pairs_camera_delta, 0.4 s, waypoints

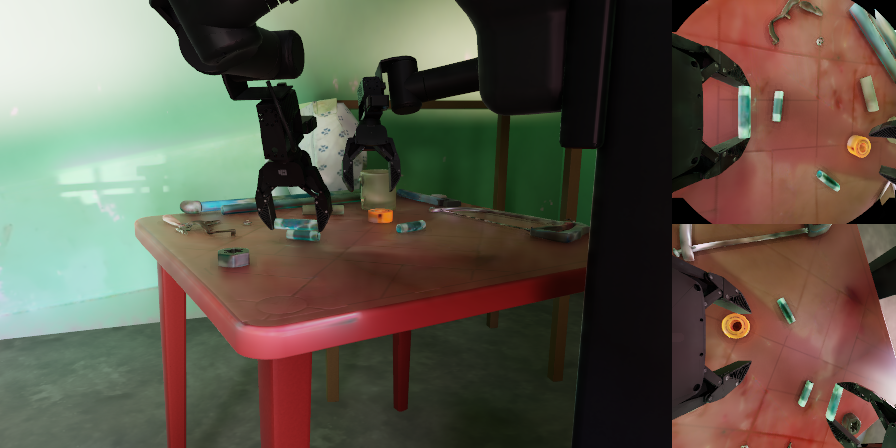R 78 -72 1292, 3 99 -15, -100 1 -10, 88. L -72 12 1065, 10 85 51, 96 4 -26, 92. Camera 257, 0 -98 -20

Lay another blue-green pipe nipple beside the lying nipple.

R: position x=+18 y=-6 z=+22 rotation rx=+0.1 ry=-2.3 rz=-0.6 grip=+1 | L: position x=-3 y=-3 z=+20 rotation rx=-0.2 ry=+3.1 rz=+1.1 grip=-6
